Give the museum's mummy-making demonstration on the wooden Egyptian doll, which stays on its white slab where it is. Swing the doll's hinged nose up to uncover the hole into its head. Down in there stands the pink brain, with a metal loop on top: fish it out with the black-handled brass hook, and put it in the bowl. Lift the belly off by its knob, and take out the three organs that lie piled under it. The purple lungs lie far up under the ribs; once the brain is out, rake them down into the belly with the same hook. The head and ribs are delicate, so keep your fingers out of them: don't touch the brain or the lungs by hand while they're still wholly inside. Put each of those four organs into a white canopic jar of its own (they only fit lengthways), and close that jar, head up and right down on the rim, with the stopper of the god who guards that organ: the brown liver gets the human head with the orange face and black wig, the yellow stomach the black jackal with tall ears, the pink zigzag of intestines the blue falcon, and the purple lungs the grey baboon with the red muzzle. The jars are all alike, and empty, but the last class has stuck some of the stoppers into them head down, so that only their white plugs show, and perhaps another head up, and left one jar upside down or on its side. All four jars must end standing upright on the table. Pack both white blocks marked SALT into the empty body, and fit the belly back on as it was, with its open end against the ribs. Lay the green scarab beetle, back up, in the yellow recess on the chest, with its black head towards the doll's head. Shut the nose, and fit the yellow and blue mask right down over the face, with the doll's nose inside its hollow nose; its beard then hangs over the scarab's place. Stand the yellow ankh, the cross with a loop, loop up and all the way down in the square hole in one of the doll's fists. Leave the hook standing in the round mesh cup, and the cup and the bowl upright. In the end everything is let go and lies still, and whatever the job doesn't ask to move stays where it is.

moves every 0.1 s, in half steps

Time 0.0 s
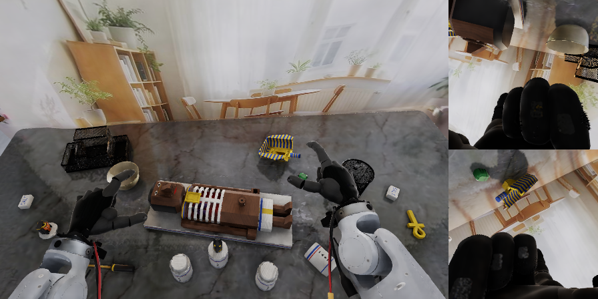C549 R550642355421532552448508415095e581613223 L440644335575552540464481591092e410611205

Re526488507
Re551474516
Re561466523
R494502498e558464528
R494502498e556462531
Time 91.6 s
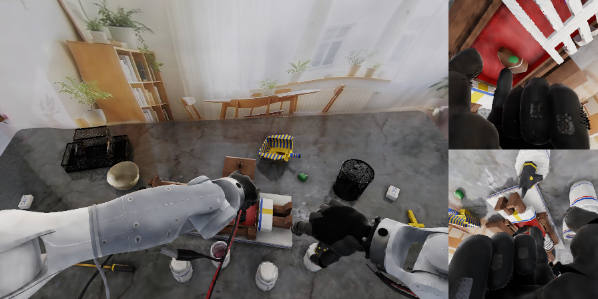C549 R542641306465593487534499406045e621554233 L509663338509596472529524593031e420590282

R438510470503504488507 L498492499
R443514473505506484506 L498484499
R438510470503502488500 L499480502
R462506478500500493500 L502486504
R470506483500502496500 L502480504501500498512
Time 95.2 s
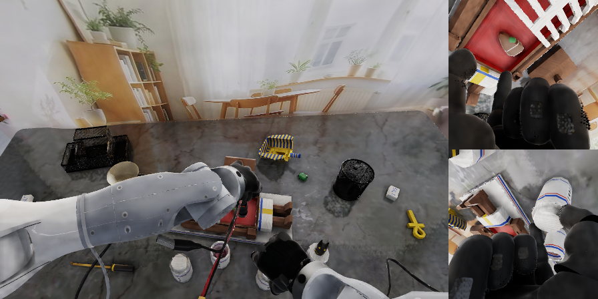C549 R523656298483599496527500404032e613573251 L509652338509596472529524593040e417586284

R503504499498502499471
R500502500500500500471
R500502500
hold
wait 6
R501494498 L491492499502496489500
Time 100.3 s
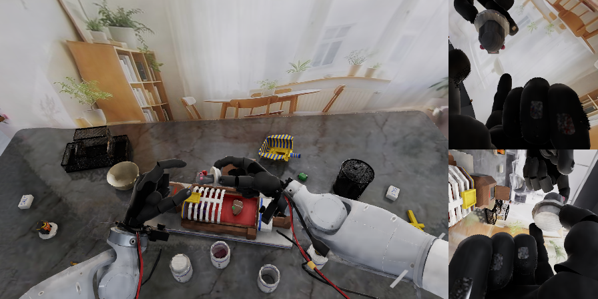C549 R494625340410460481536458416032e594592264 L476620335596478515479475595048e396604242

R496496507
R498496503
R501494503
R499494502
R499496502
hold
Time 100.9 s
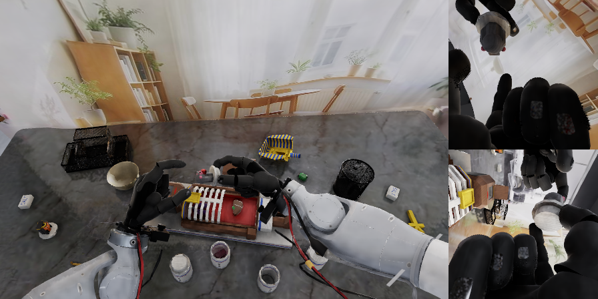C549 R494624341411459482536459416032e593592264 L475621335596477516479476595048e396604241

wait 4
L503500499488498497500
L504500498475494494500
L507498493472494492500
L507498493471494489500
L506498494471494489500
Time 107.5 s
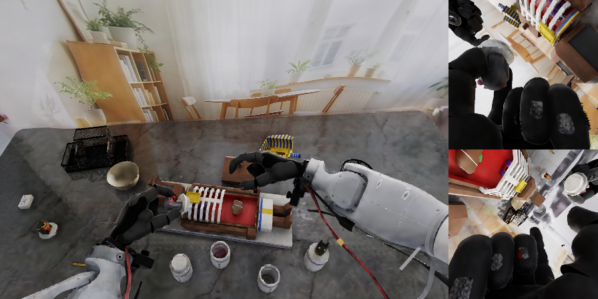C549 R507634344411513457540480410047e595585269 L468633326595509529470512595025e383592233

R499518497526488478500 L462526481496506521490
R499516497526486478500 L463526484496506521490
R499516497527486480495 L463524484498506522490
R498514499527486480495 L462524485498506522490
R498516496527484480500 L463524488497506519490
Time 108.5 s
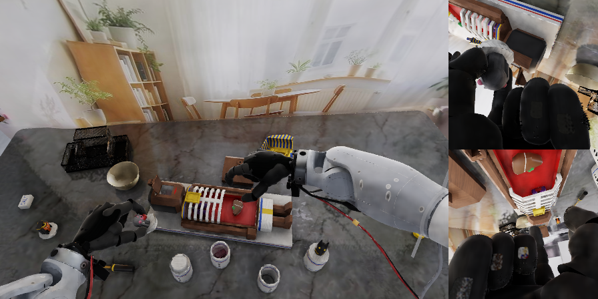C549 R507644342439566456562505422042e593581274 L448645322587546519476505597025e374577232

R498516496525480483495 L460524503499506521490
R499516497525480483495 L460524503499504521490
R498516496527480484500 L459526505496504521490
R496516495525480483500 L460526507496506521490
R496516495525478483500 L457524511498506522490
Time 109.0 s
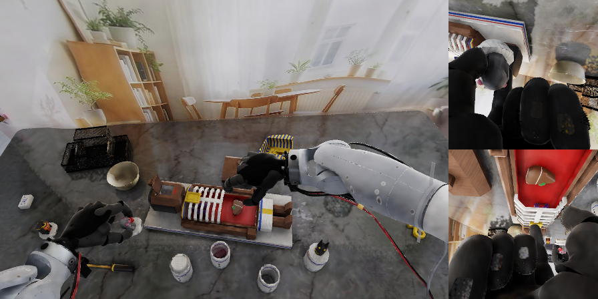C549 R507648342459584465577511437037e592579276 L438651323577562514480503598025e372573232

R496514495525478483500 L459522512499504521490
R498516496522476483500 L459522516499504521490
R496516495522476483500 L459524516498506522490
R498516496522476483500 L458524521498504522490
R497516493521474482500 L459524524499504521490
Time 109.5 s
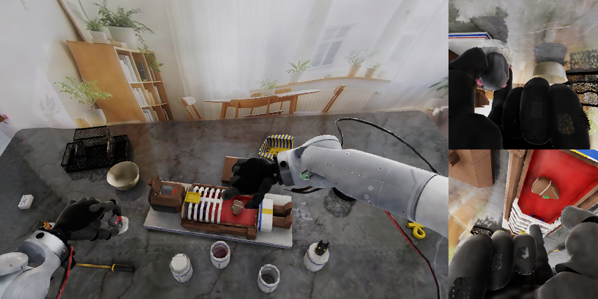C549 R507653341480595478590509457037e590577280 L427657328564576510484501599025e372573234

R496514495520476484500 L464522522498504518490
R497512498518480487500 L471518519498504515490
R498510496514484490500 L478516517499504513490
R498506496507492493500 L487510509500502507490
R498504496506492494500 L491508506500500504490
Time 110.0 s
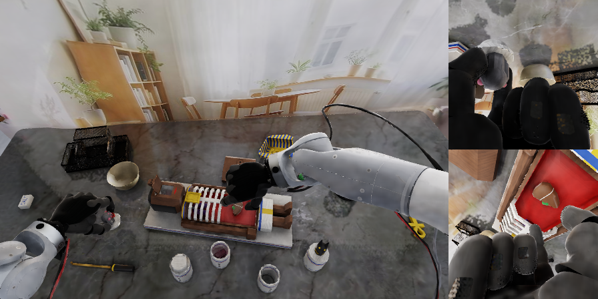C549 R507655341491599487595504470037e588575282 L421660332555583508486500599025e372574236

R499506497506492494500 L491510506498502506490
R498506496506492494500 L490508505498502506490
R498506496506492494500 L490508505498502506490
R498506496506492494500 L492510505498502506490
R499506497508492495500 L491508506500502504490
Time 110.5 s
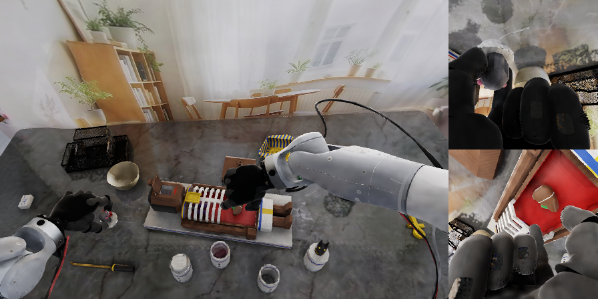C549 R507656341498600493597501477037e587574283 L418662334551586506488500599025e373574237

R499506497505492496500 L492508505500502504490
R500504496 L496506502
L503504499
L504502498
L502502497
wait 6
L500510500501500503490
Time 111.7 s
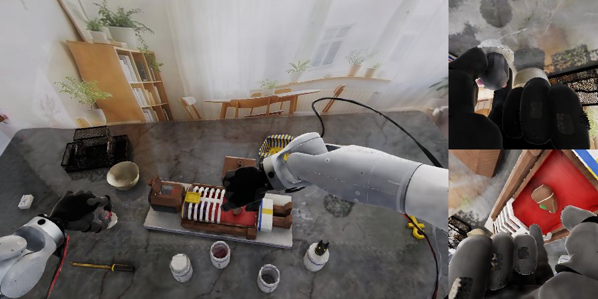C549 R507657340499600494598500480037e587574283 L417663334549587506489500599025e373575237

L500518500500500504490
L503520499500500504490
L501518503
L501516503501500503490
L501512503501500503490
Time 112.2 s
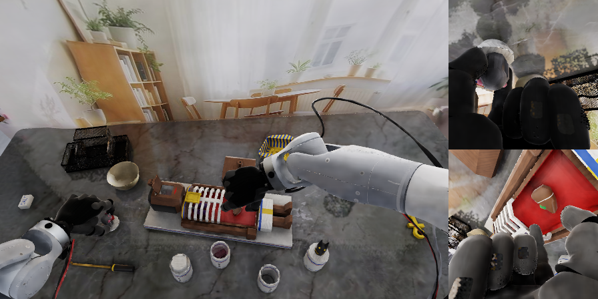C549 R507657340499600494598500480037e587574283 L417668334546589506489499599025e374578238

L501510503
L499510502
L499506502500498500524
L502502501500500500524
L502500501500500500518
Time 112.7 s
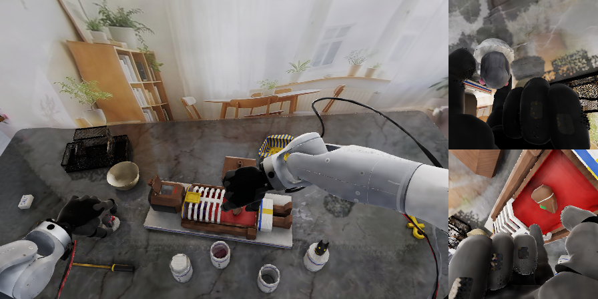C549 R507657340499600494598500480037e587574283 L417669334545589506488499599043e375579238

hold
hold
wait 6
R499512502
R499524502502502501500
R498534499
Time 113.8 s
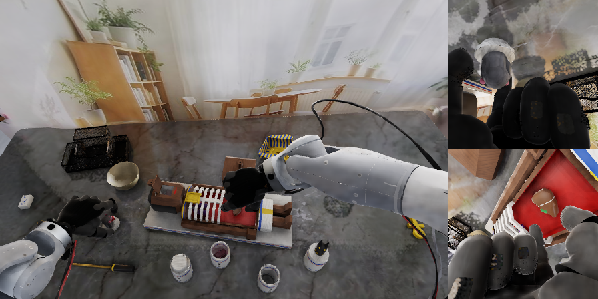C549 R506659341498600495598501479036e586575283 L417669334545589506488499599044e375579238

R499532494
R499532497
R502536494
R500500500500500500500
R500500500500500500500
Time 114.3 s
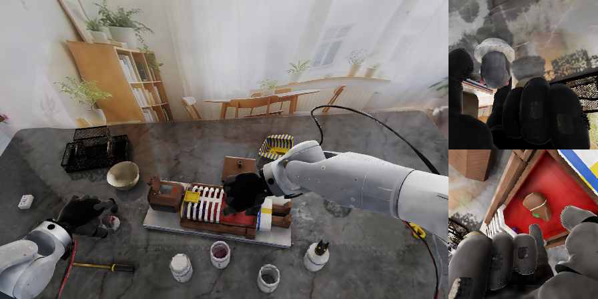C549 R506661340498600495598501480036e585576283 L417669334545589506488499599044e375579238

R499492513
R500504504
hold
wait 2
R506504499498500492488
R512504500495500482488
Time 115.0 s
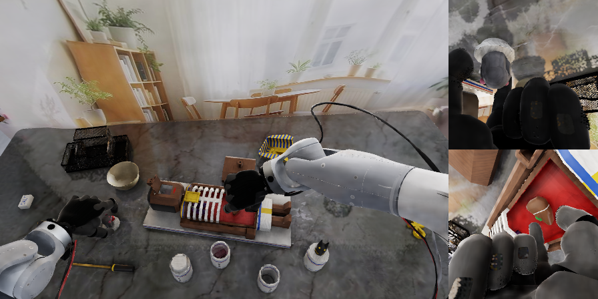C549 R507662341501600496598499479029e585575284 L417669334545589506488499599044e375579238

R510502504495500482495
R506502506497500486500
R508506503496502488500
R503506502497502493500
R501506503
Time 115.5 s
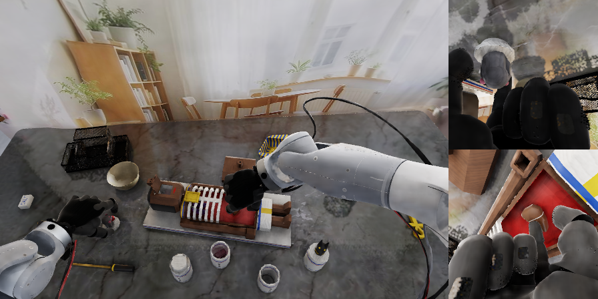C549 R509663342512599492597486479024e582574286 L417669334545589506488499599044e375579238

R499506502
R500508500
R501508498
R503506499
R504506498
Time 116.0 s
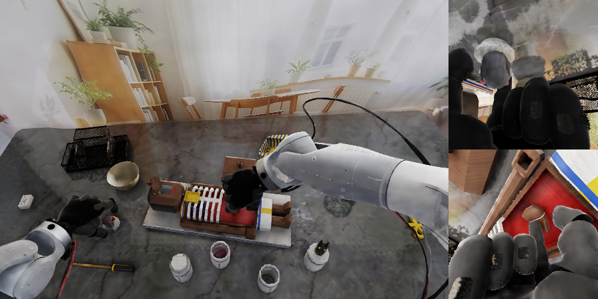C549 R509664342512599492597487479024e582574286 L417669334545589506488499599044e375579238

R504506498
R504506498
R504506498
R504506498
R504506498
R511506498
R517508496
R522508495
R525508495
R520508494
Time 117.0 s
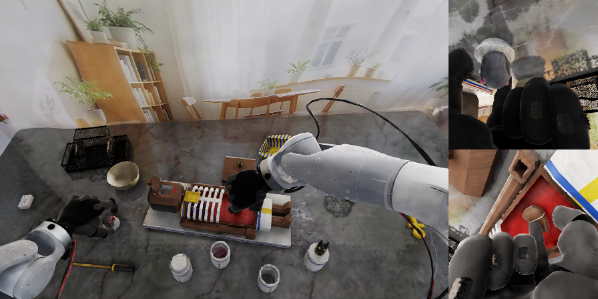C549 R511664342511599492597487479023e583574285 L417669334545589506488499599044e375579238

R517508496
R511498498
R509488496501500498500
R487476494505504515511
R462464492507510530511
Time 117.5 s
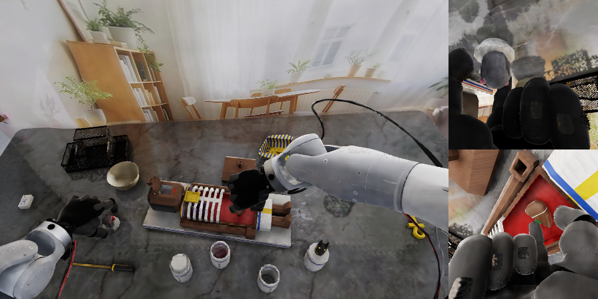C549 R510661341505600494597494476028e586574284 L417669334545589506488499599044e375579238

R472476492503508521505
R492492495500502507500
R497496501
R498496503
R500496504
R498496503
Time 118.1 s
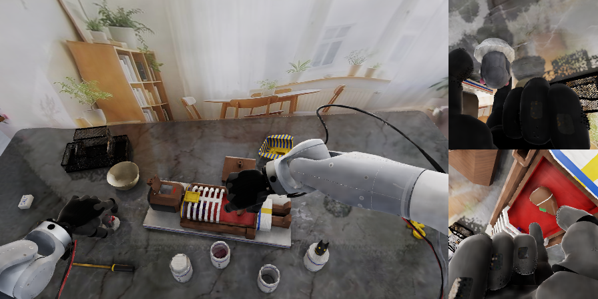C549 R508659340499600495597500474030e588574282 L417669334545589506488499599044e375579238

hold
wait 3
R497504501500496500500
R497508501500494500500
R502520501
R504526500
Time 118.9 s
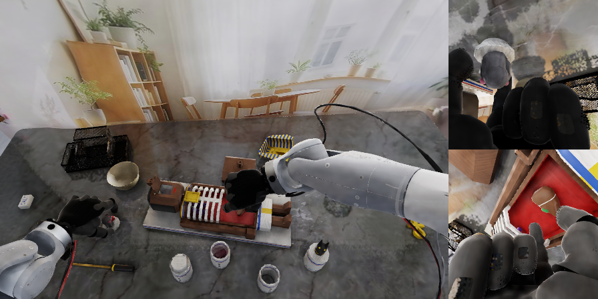C549 R507661341498600495597501477030e586575283 L417669334545589506488499599044e375579238

R502528497
R502524497
R502520497
R502514497
R502514497
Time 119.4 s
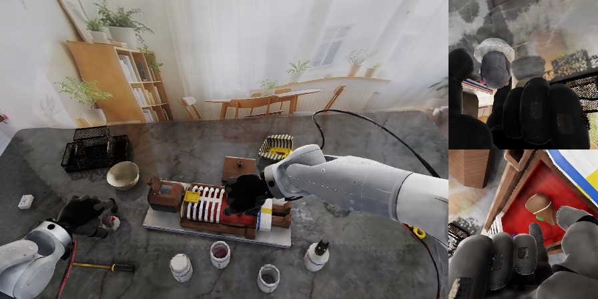C549 R507665340498600495597500476030e585577283 L417669334545589506488499599044e375579238

R501514498
R502516497501500498487
R502514497501500498487
R502510497499498497476
R502508497498498499482
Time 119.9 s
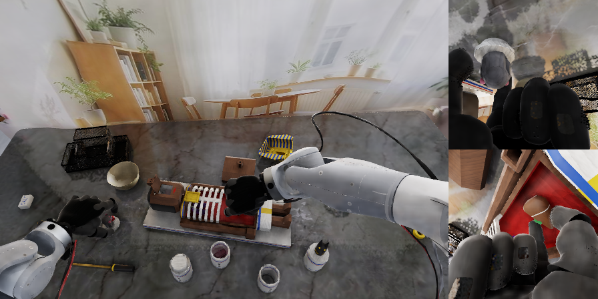C549 R507666341498600495597501477020e584578283 L417669334545589506488499599044e375579238

R504506498498500499483
R505506496499500497483
R505508496499500497483
R505506496
R505506496
R505506496
R505506496
R505506496
R505506496
R505506496
R505506496
R505498496 L500470500
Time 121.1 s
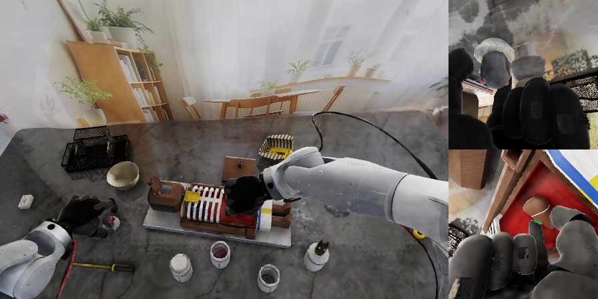C549 R507667341498600495597501477020e584578283 L417669334545589506488499599044e375579238

R505490496 L500442500
R503490499 L498450503
R501456503 L501450503
R501422503 L501438498
R500412493500506507490 L498450503
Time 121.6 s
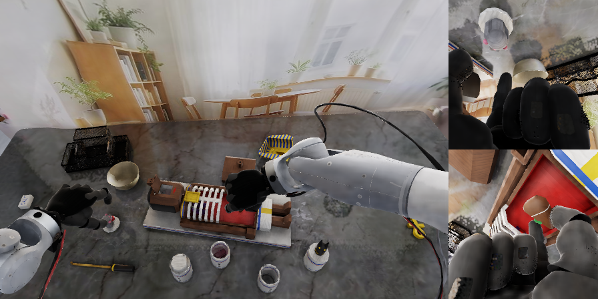C549 R508657339499600494597500476020e589574281 L417655334545589506488499599044e371570236

R502422478496512514490 L501482503
R509448456488518519490
R511464445486524522490
R512476437486526522490
R511476434485524524490
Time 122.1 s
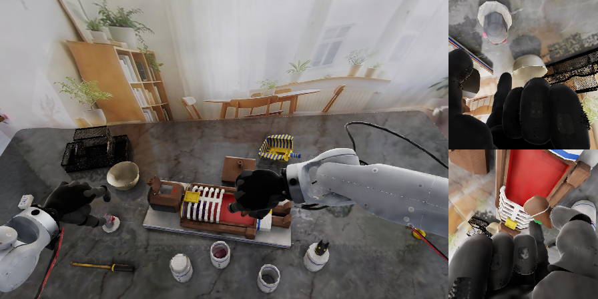C549 R510645328478597486589513456020e603571270 L417654335545589506488499599044e371569236

R511476438485524524490
R513482442483526523490
R511486445483526523490
R511490450483524523490
R510492454483524523490
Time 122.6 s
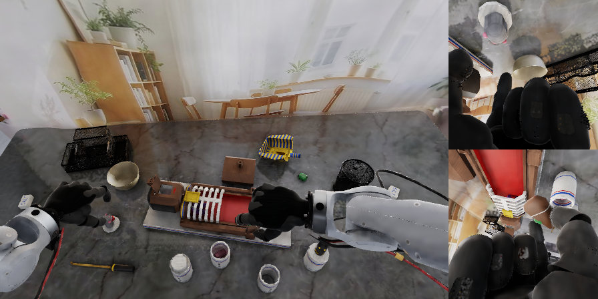C549 R512641315454587480572523434020e612570256 L417654335545589506488499599044e371569236

R511496457483526523490
R511500457483526523490
R511502457483524523490
R511504460483524523490
R510504462483526523490
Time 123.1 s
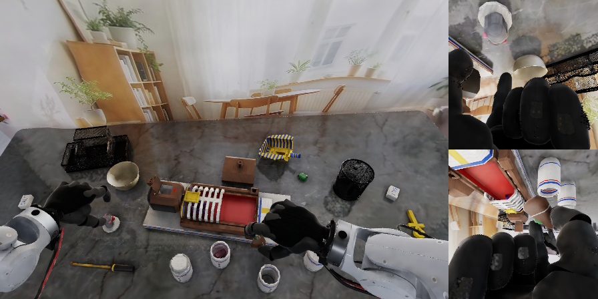C549 R515640307433572483548526416020e616569247 L417654335545589506488499599044e371569236

R511506464483526523490
R510508466482524524490
R509508470483524523490
R508508472482524521490
R507508474482524521490
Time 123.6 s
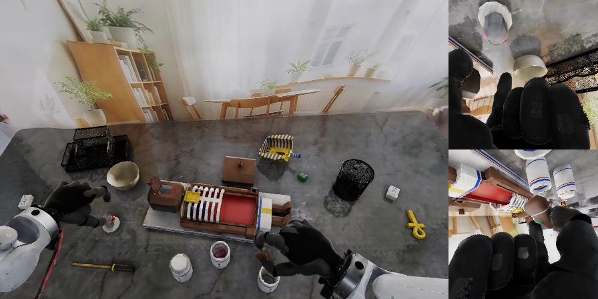C549 R517640301416553491522520405020e617571242 L417654335545589506488499599044e371569236

R509510475483526523490
R508512479483526523490
R506514483482524524490
R506514490483524523490
R506516494483524523490
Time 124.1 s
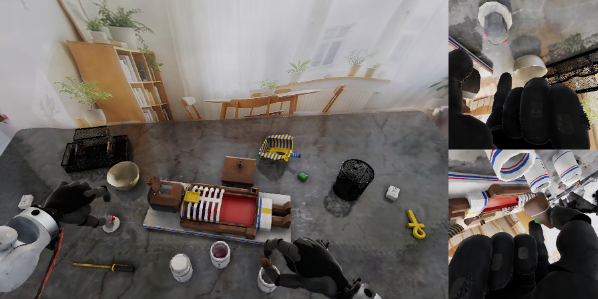C549 R520643298406534507496507400020e615575240 L417654335545589506488499599044e371569236

R505514496486524522490
R506514499487522520490
R503510499490514515490
R503510502490516515490
R507510504488520519490
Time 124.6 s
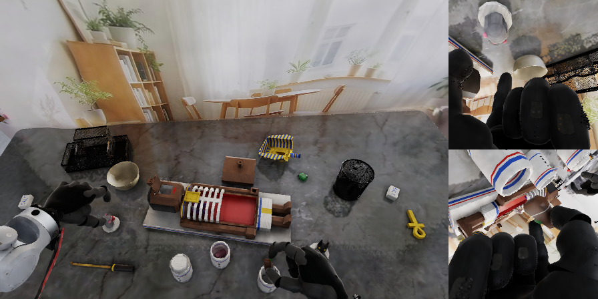C549 R522646299404520521477494403020e613580239 L417654335545589506488499599044e371569236

R501508498491514513490
R498504499497506505490
hold
hold
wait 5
R508508495503500495490
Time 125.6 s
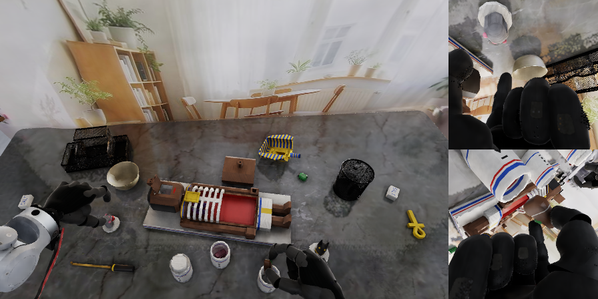C549 R522646298405517525473491404020e612583238 L417654335545589506488499599045e371569236

R513516491508500491490
R508524491506500494490
R502528494
R499524494
R498520496
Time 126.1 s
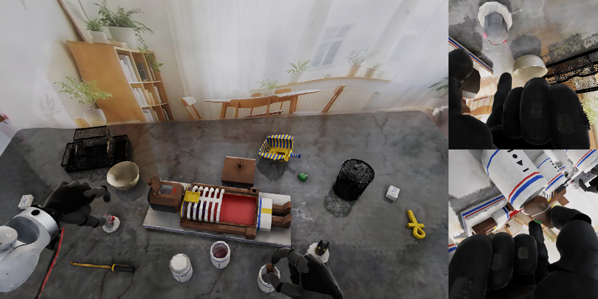C549 R524652298405519526472495404020e610585238 L417654335545589506488499599045e371569236

R498518496
R499516497
R499516497
R498516496
R498512496
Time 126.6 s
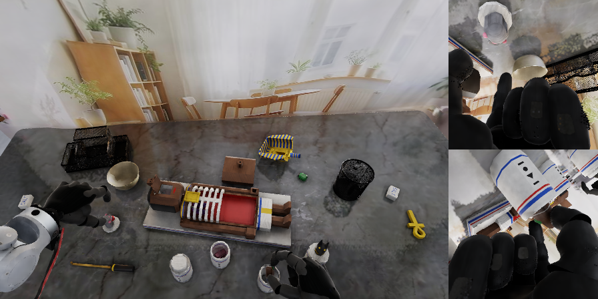C549 R524655298405519526472495404020e609588239 L417654335545589506488499599045e371569236

R498506496500498500519
R498502496500498500519e500502488
R498502496500498500512e500502488
hold
hold
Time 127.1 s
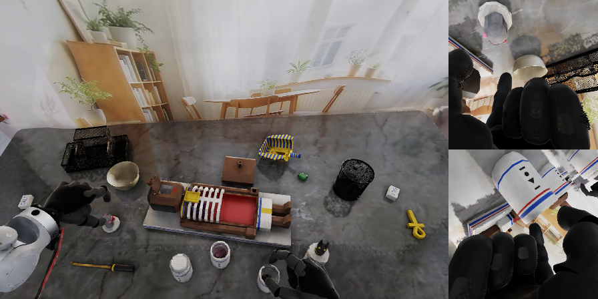C549 R523656297405519526473495404032e609588238 L417654335545589506488499599045e371569236

hold
hold
hold
hold
hold
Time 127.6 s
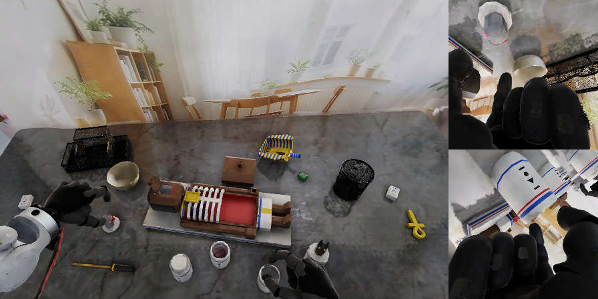C549 R523656297405519525473495404032e609588237 L417654335545589506488499599045e371568236

hold
R502488501 L469502497
R502476501 L439506495501498498500
R500468500 L422510493
R499468502 L424512489498496499500
R501468503 L424512489
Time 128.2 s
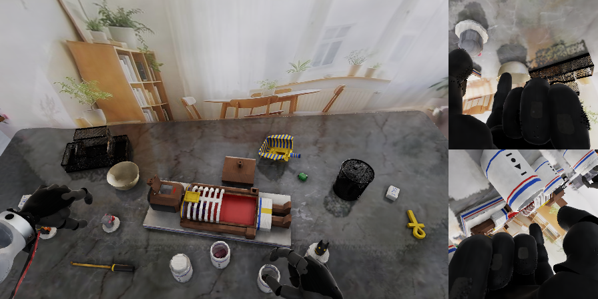C549 R523650297405519525474495404032e611585237 L403655333547588507487499599045e370565234

R502468504 L425510490
R501480503 L425510490498498499505
R501494503 L424510492499496497505
R501500503 L427510491
L452506493
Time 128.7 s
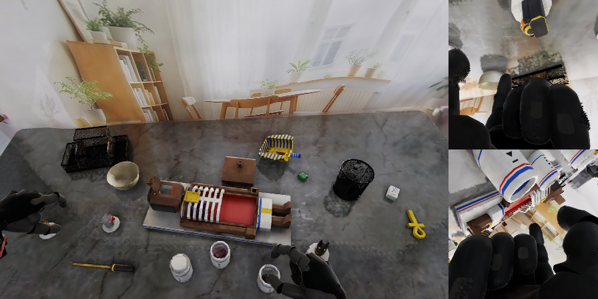C549 R523647297405519525474495404032e612583236 L387657332548587508486499599048e369564233

L463506495
L464504496498498499500
L464504496
L473502497
L479502499
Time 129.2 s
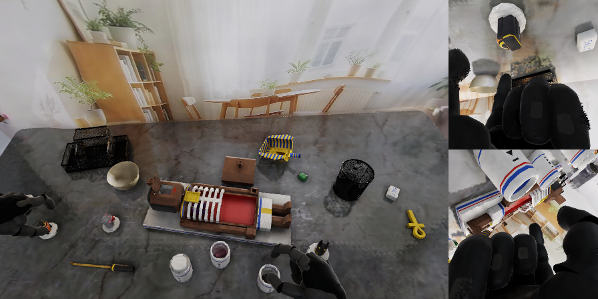C549 R523647297405519525473495404032e612583237 L379658331548587507484500599048e370565234

L482502498
L484502499
L484502499501500498500
L487502499
L487502499
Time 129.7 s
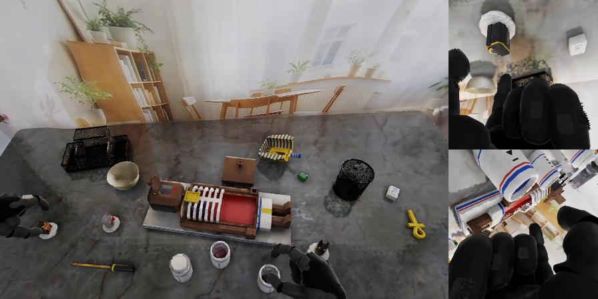C549 R523647297405519525473495404032e612583237 L375659330549587508484500599048e370566234

L493500500
hold
hold
hold
L501516498500510500500
L499530497500518500500
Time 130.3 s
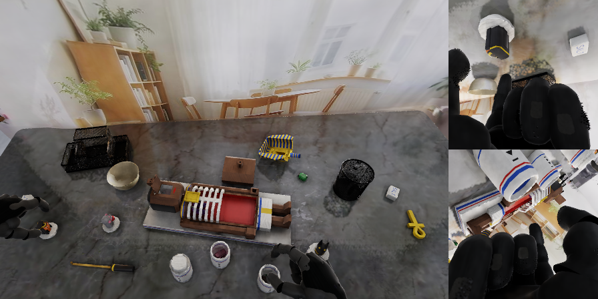C549 R523647297405519525473495404032e612583237 L375661330549587505490500599048e370568235

L496524500498510499500
L493518503
L496518502
L500520500
L500516500
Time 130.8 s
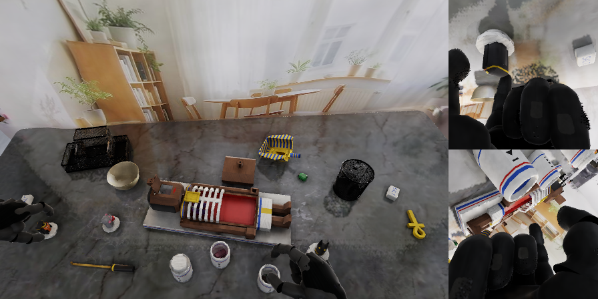C549 R523647297405519525473495404032e612583237 L374666330550587503492501600048e373573238

L500514500
L500514500
L500512500
L500512500
L498506499500500500460
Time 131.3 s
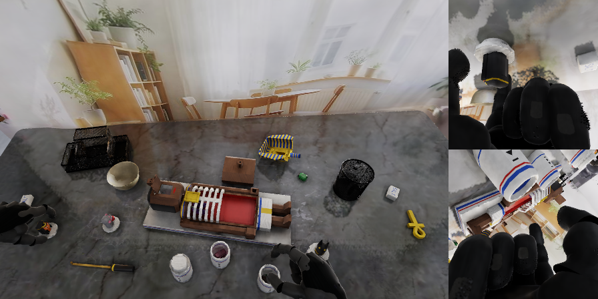C549 R523647297405519525473495404032e612583237 L374669330550587503492501600037e374576239

L498502499500500500460
L497500501502500501477
L500500500500500500482
L500500500500500500482
L500500500500500500482
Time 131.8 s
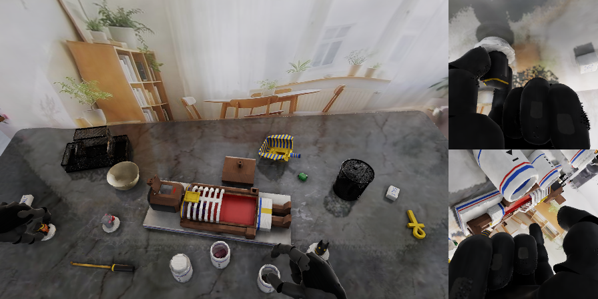C549 R523647297405519525473495404032e612582237 L374669330549587503492501600022e374575238

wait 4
R502488504 L500490500
R507478507499500497500 L500482500
R511472509500500496500 L500456500
R509474508502498497500 L500436500
R506480506 L499440502
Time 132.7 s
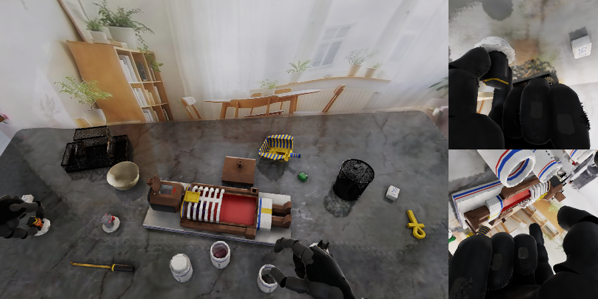C549 R525643299405521525474496404032e615578236 L374660330549587503492501600022e371569236

R507480507502500497500 L524454503501506498490
R507476507 L549456505501510498490
R507480507 L541466507501506498490
R507484504501498498500 L548482507500508500490
R507484504 L562494507500512500490
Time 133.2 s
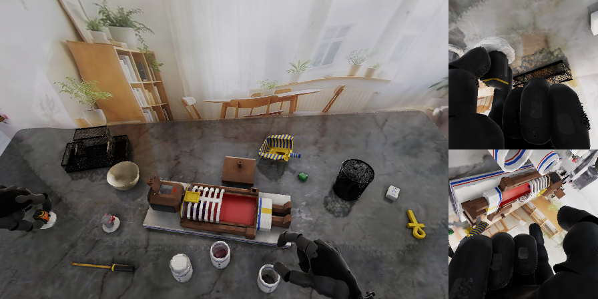C549 R526639300406523524474497403032e616575236 L382653331549587500498501600022e369563234

R507480507502498497500 L576492508501514498490
R504486505 L548494507500508500490
R505486503 L549494505501508498490
R505484503 L560496507502510501490
R507480507499500497500 L578496507501514498490
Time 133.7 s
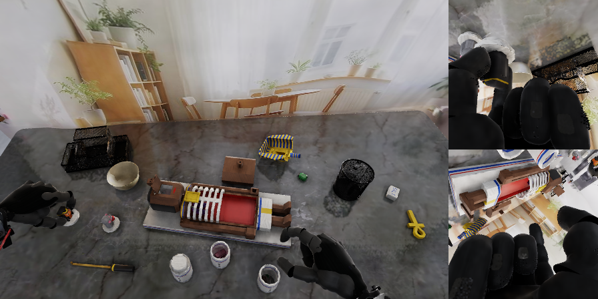C549 R528635301406524524475497403032e618571235 L399652332549587495509501600022e370564235

R504486505 L551494506501508498490
R504486505 L547494504501508498490
R507484504501498498500 L561496501500512500490
R508480505 L578494500500514500490
R505486503 L549494501501508498490
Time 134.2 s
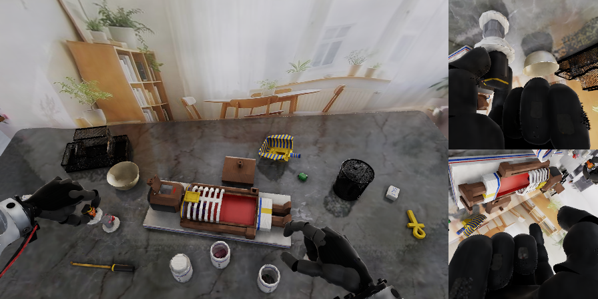C549 R529631303406526523476498403032e619567234 L414651332548587491518500598022e370566237

R506488506502498497500 L549494498501508498490
R509488508 L560498496500510500490
R511484509502500497500 L578496493499514497490
R506488506 L548496495498508499490
R509492508500498496500 L546496494500508500490
